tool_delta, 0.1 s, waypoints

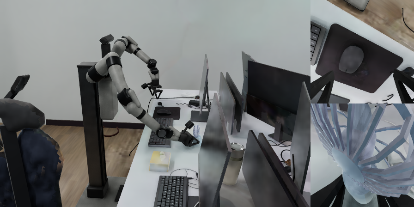R 250 794 1510, 86 39 34, 37 0 -93, 42. L -1 674 2018, 0 100 1, -40 -1 91, 89. Camera 822, 0 34 94, 100 0 0

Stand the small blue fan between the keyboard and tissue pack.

R506501498500501500492 L500500500500500500501
